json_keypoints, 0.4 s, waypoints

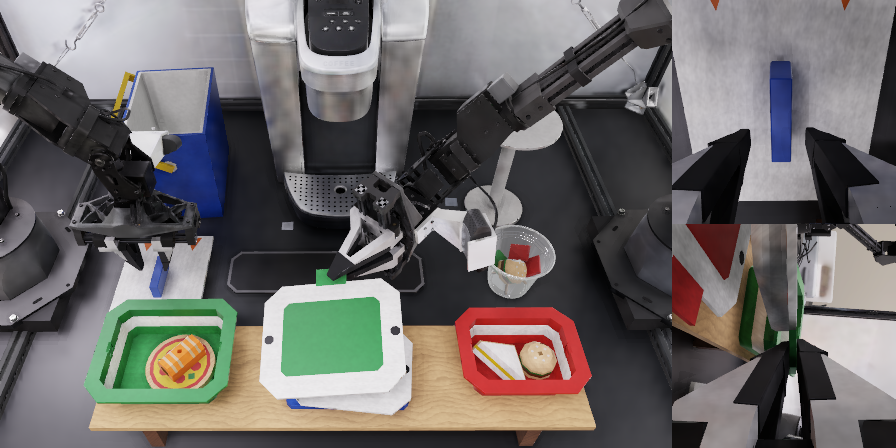R -104 5 165, -71 67 -19, -13 14 98, 3. L -16 256 66, 0 1 -100, 0 -100 -1, 30. Camera -497 0 668, 68 1 -74, 0 -100 -1
{"right": {"points": [-18.0, -75.9, 188.4, -102.1, 3.3, 154.0, -105.1, 6.7, 176.9]}, "left": {"points": [-15.4, 254.8, 185.5, -15.6, 230.7, 65.4, -15.8, 280.8, 65.8]}}

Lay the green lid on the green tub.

{"right": {"points": [-14.1, 54.7, 190.5, -101.0, 136.7, 175.6, -101.5, 137.4, 195.6]}, "left": {"points": [-15.2, 254.8, 185.6, -15.4, 230.4, 65.4, -15.6, 280.9, 65.8]}}
